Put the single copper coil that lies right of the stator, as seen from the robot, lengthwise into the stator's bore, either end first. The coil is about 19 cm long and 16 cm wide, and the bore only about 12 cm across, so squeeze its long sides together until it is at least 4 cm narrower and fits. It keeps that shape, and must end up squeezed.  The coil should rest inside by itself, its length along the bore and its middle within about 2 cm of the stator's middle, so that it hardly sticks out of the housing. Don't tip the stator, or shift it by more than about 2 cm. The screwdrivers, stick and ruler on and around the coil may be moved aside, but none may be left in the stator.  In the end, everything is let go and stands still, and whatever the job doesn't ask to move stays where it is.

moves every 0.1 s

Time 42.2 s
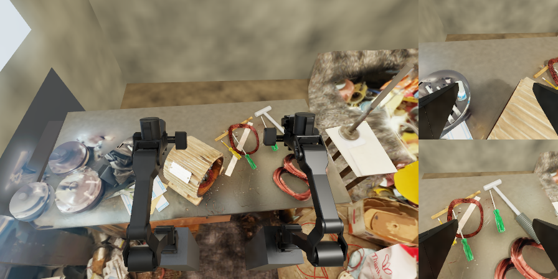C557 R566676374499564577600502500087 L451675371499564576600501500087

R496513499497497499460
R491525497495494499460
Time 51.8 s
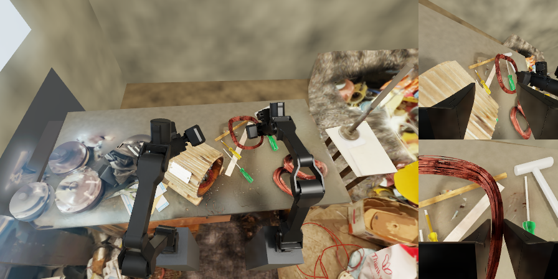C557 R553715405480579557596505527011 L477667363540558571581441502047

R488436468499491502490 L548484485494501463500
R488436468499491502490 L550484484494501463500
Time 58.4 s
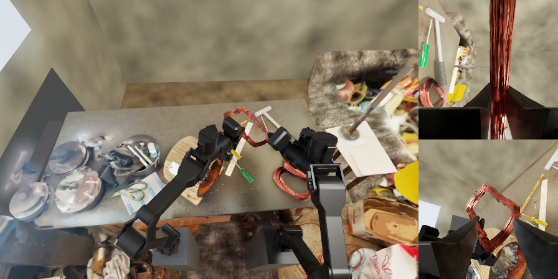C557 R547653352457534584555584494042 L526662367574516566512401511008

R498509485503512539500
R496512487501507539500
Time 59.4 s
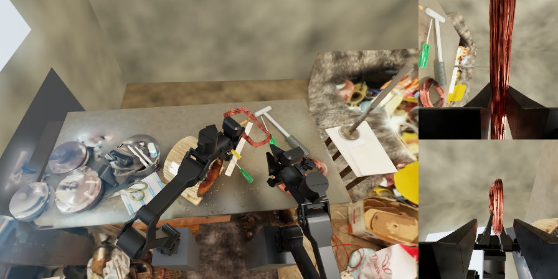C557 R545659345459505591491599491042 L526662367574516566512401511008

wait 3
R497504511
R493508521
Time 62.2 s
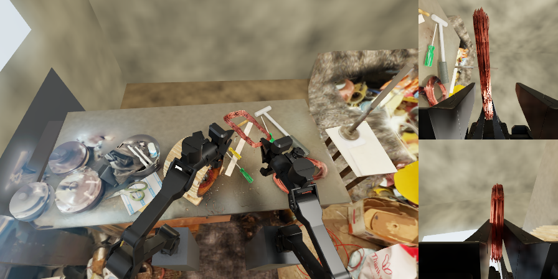C557 R541663356458506591492599490008 L512658357571515569510401511047

R500506485498498496493 L440496485499480501500
R501514472496496493493 L437498490499476500500
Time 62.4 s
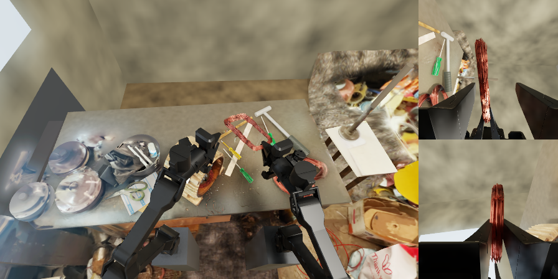C557 R541664352458509590496599488008 L500657354560515579509401512047

R501519462495494490493 L436497491500476500500
R499525455493492487493 L438498491500477500500
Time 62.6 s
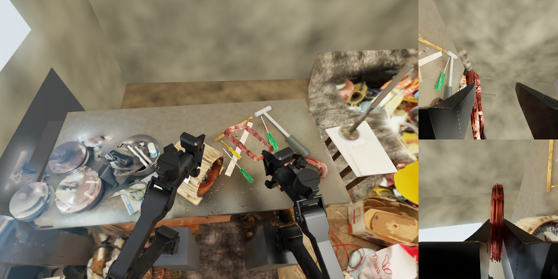C557 R541667346455513588502599486008 L490656353550515586507401513047

R496529453492491486493 L440498491500477501500
R491531458494488490493 L454499494499482501500
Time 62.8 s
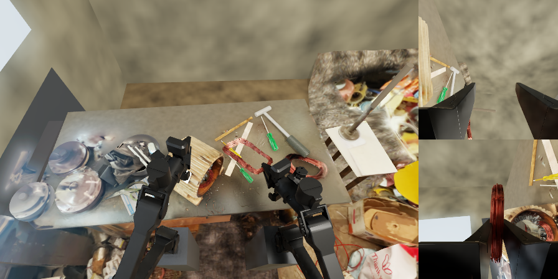C557 R540674335450524583515597481008 L476656350533516593506401515047

R486533464496485495493 L467499496499488500500
R482534472498485497493 L485499497500495500500
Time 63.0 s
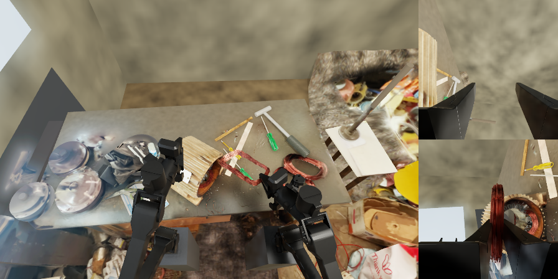C557 R537680328442527577519596481008 L470655349526516595505401515047

R479534476498485497493 L495499499
R484526483498489498493
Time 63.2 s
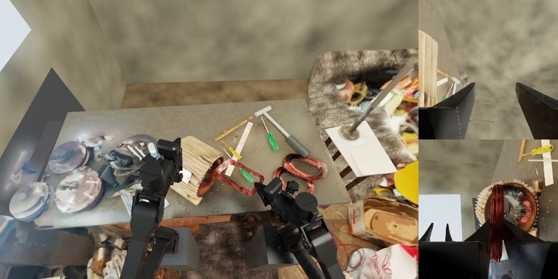C557 R534684323437527572522596483008 L470655349526516595504401515047

R489519488498492499493
R494510494499496499493
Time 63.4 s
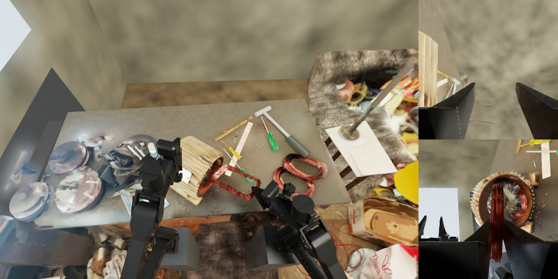C557 R532689321432529568524596484008 L469655349525516595504401515047

R498504499
hold
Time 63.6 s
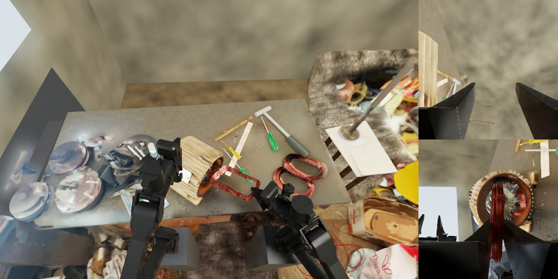C557 R532689321433529568525596484008 L469655349525516595504401515047

hold
hold
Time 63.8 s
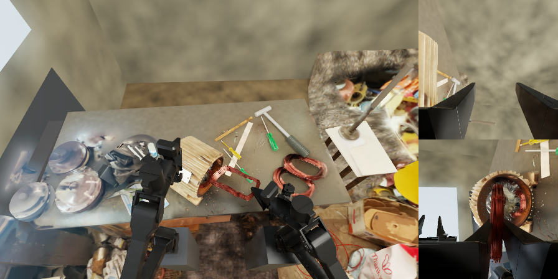C557 R532689321433529568525596484008 L469655349525516595504401515047

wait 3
R493506504
R486512508501499501493
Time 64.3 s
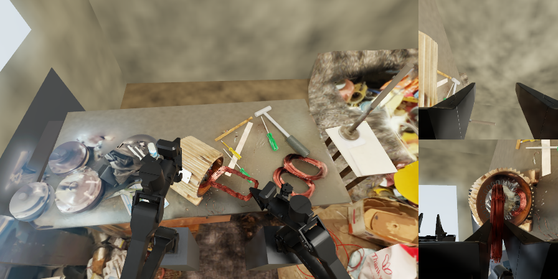C557 R530691321432529567524596484008 L469655349525516595504401515047

R479518512501498502493
R477520513501498503493
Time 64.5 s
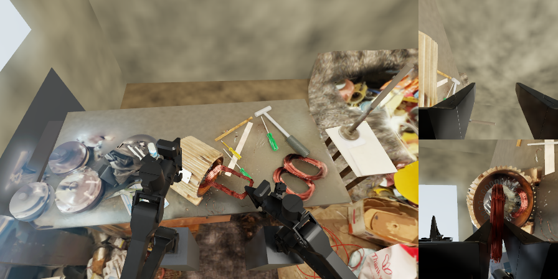C557 R525694324430527566523596485008 L469655349525516595504401515047

R476518513
R478514514
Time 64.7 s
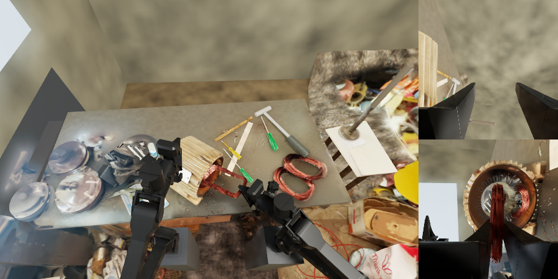C557 R522697326429527566522596485008 L469655349525516595504401515047

R479510514
R480508514
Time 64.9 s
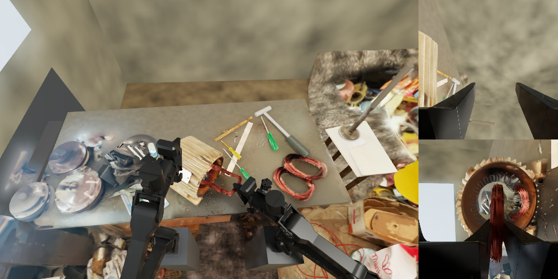C557 R517701329430529566524596484008 L469655349525516595504401515047

R479509515
R477508516501500501493
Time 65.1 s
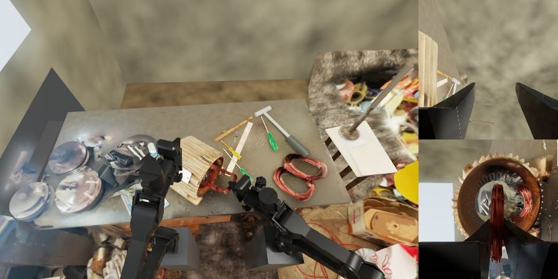C557 R512703333430529565524596484008 L469655349525516595504401515047

R475511517502500502493
R473513518502500503493
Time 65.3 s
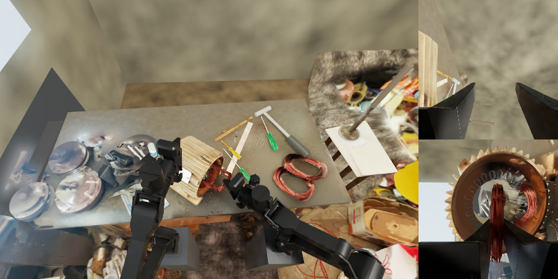C557 R506706336430527566523596485008 L469655349525516595504401515047

R473513519502500503493
R473512518
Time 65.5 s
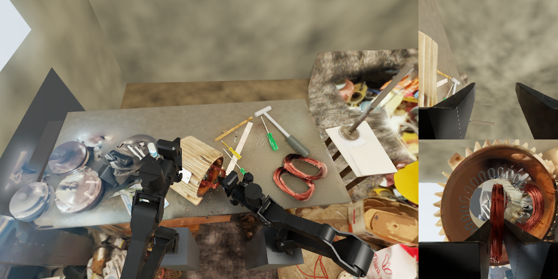C557 R501709340429525566521597486008 L469655349525516595504401515047

R473513518501500502493
R473513518
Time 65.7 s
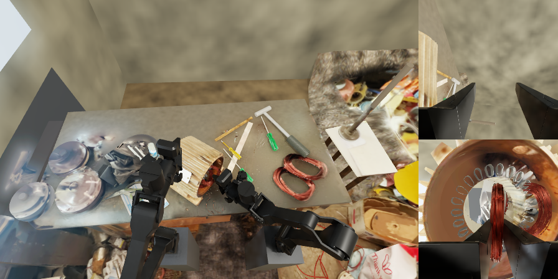C557 R496712343429524566520597487008 L469655349525516595504401515047

R479514514
R485514511
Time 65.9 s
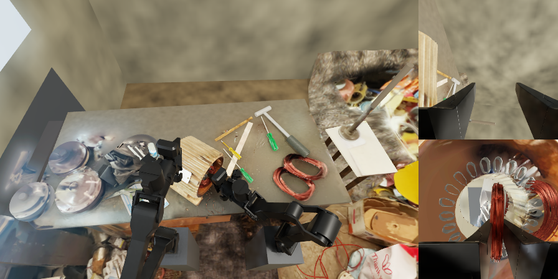C557 R492715346429524566520597487008 L469655349525516595504401515047

R492514505
R497514502
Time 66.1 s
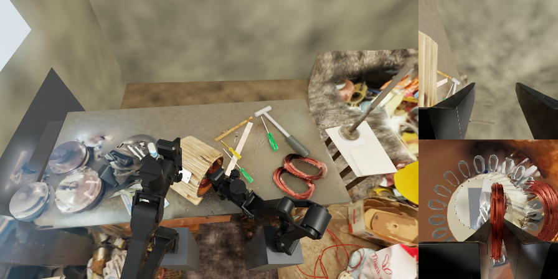C557 R490717347429522567519597487008 L469655349525516595504401515047

R500515500
R500516500
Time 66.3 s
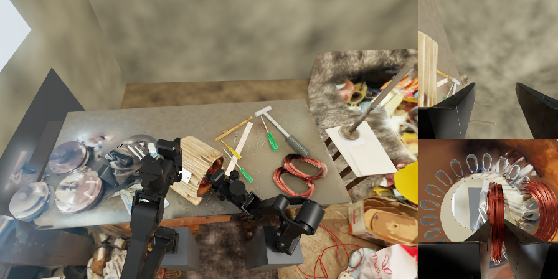C557 R490719347429522567518598488008 L469655349525516595504401515047

R500511500
R501505499
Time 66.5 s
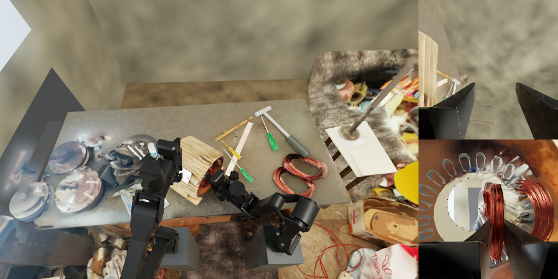C557 R490720347429522567518598488008 L469655349525516595504401515047

R501502499
R501503499
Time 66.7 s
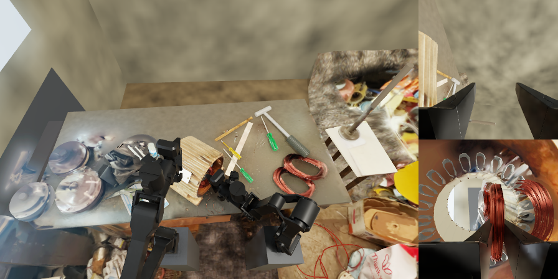C557 R490720347429522567518598488008 L469655349525516595504401515047

R501503499
R501503499
R500503500
R501502500
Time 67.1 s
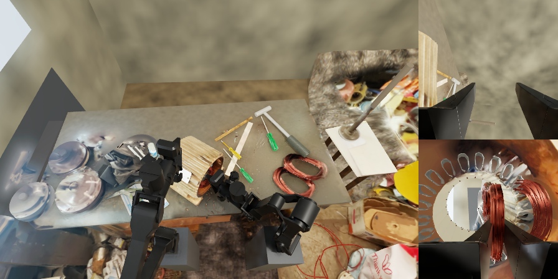C557 R490721347429522566518597487008 L469655349525516595504401515047

hold
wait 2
R500500500500500500540
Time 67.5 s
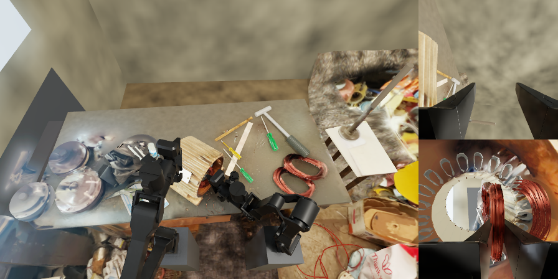C557 R490721347429523566519597487011 L469655349525516595504401515047

R500500500500500500540
R500500500500500500540
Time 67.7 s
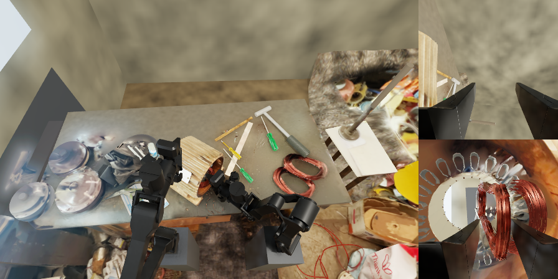C557 R490722347429524566520597486045 L469655349525516595504401515047

R500498500501500500540
R500498500501500500522
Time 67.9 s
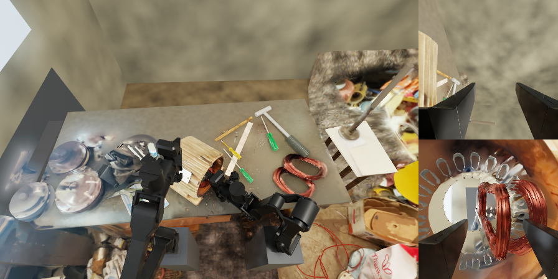C557 R490722347429523566520597487071 L469655349525516595504401515047

R500498500500500501512
hold
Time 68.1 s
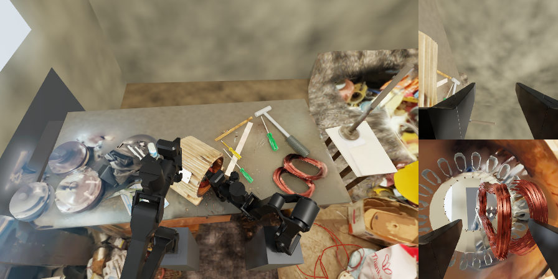C557 R490722347429523566520597487077 L469655349525516595504401515047

hold
R506500494
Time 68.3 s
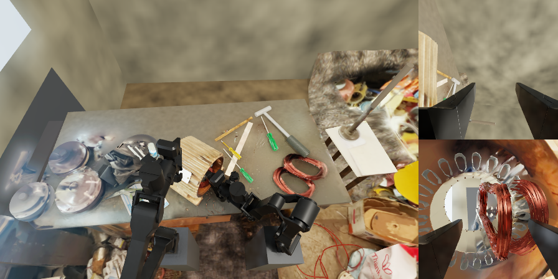C557 R491721346429523566519597487077 L469655349525516595504401515047

R513500488
R519498482
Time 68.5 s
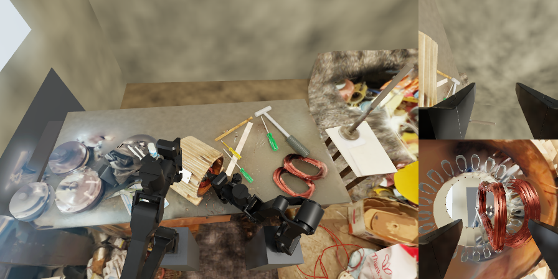C557 R494721344428523566519597487077 L469655349525516595504401515047

R522496479
R524486477
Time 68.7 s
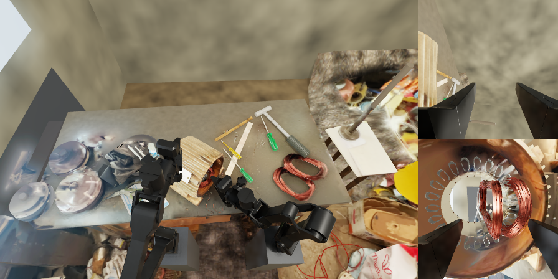C557 R498719339428522566519597488077 L469655349525516595504401515047

R525476476
R520477482
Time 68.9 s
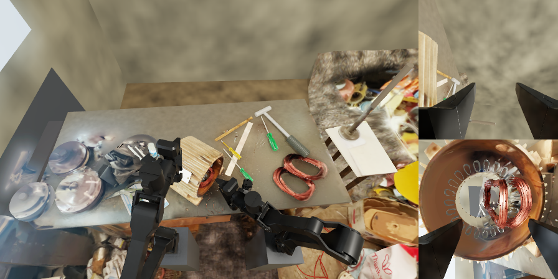C557 R503714335428523566519597487077 L469655349525516595504401515047

R515483487
R507490494
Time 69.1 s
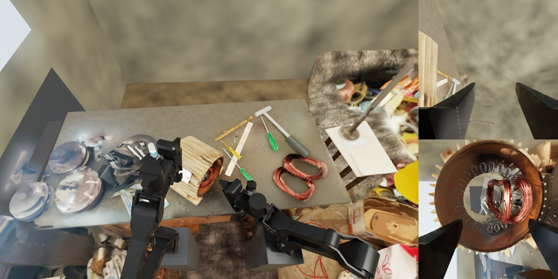C557 R505712333428523566519597487077 L469655349525516595504401515047

R502497498
hold
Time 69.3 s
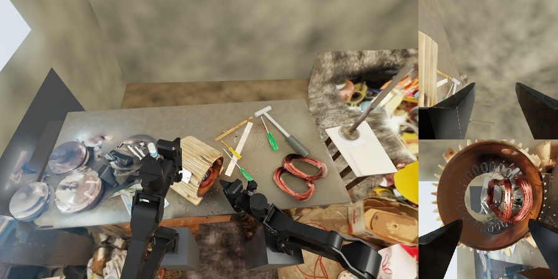C557 R506711332428523566519597487077 L469655349525516595504401515047

hold
hold
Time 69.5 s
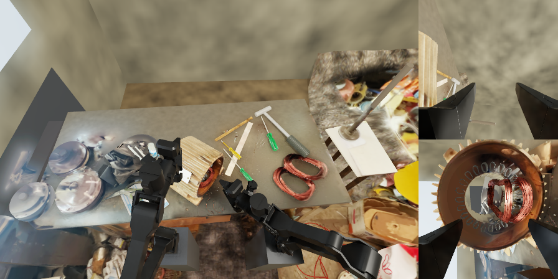C557 R506711332428523566519597487077 L469655349525516595504401515047

hold
hold
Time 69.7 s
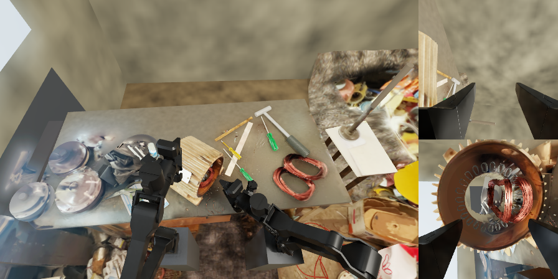C557 R506711332428523566519597487077 L469655349525516595504401515047

hold
hold
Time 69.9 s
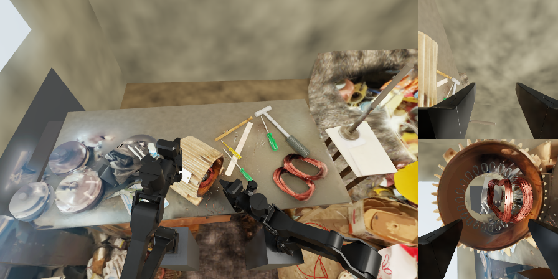C557 R506711332428523566519597487077 L469655349525516595504401515047

hold
hold
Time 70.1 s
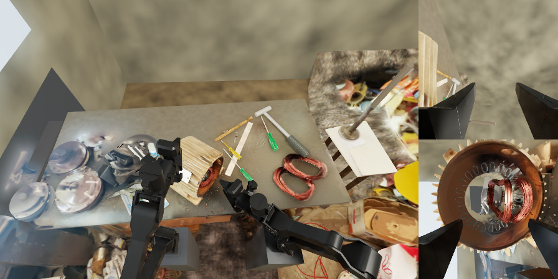C557 R506711332428523566519597487077 L469655349525516595504401515047

hold
hold
